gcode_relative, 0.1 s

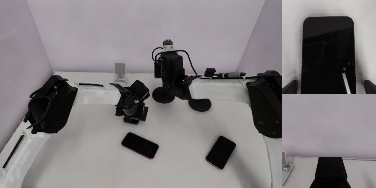R 517 -91 250, 99 0 -16, 1 -100 5, 25. L 425 46 15, 47 -10 -88, -23 -97 -1, 93. Camera -170 4 676, 75 1 -67, 2 -100 1

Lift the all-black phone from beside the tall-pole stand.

T1 G91 G1 X0.0 Y0.0 Z0.0 A0.0 B0.0 C0.0 S4.5
T2 G91 G1 X0.0 Y0.0 Z0.0 A0.0 B0.0 C0.0 S53.5
